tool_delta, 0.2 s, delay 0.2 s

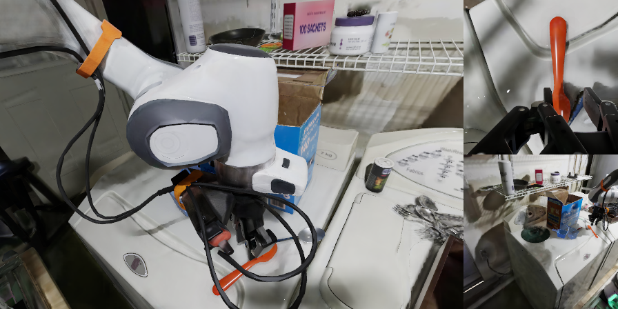R 1 386 264, 0 100 -1, -48 1 88, 34. Camera 453, -4 55 83, 100 8 0

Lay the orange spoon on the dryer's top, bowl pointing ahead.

R487494504500498500499
